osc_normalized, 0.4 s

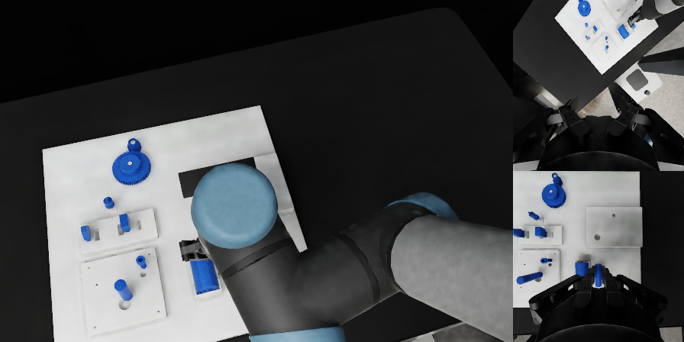R 425 -45 69, 25 -2 -97, -5 -100 0, 14. L 326 249 324, 1 1 -100, -69 -73 -2, 85. Camera 149 6 757, 48 -16 -86, -30 -95 1

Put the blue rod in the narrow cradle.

[-0.002, -0.001, -0.104, 0.000, 0.000, 0.000, 1.00, 0.000, 0.000, 0.000, 0.000, 0.000, 0.000, -1.00]
